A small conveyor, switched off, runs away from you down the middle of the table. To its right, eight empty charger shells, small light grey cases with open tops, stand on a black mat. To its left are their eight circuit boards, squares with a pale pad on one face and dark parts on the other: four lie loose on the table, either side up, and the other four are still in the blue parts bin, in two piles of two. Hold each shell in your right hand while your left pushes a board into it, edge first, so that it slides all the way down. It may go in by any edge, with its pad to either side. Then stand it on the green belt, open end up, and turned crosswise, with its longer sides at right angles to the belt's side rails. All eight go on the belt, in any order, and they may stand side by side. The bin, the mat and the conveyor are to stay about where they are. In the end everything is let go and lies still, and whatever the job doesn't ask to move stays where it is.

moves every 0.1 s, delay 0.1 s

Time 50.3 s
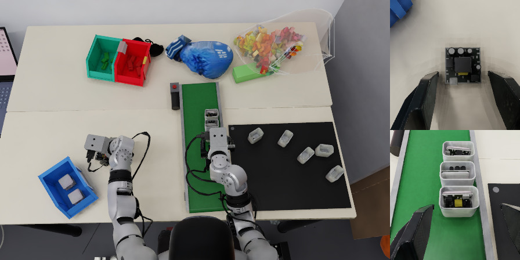C567 R514729341499558581600499502067e530724275 L416752333443582509516501599047e446710283

R573496491507510500494 L501501501500500500476
R569498493508509501494 L500501500500500500480
R566499491509511502493 L500501500500500500488
R566499490510513502500e545503468 L501501500500501500488
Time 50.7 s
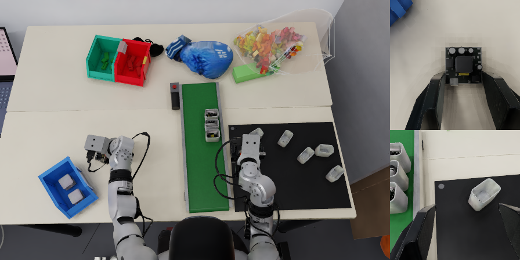C567 R538731337510555583599496490061e541727270 L416752333443582509516501599035e446710283

R567499486510515501495e538502465 L501496499500500500488
R567498484510517501500 L503491499
R567498480511519500500 L504484499
R573497478511522498500 L505480499
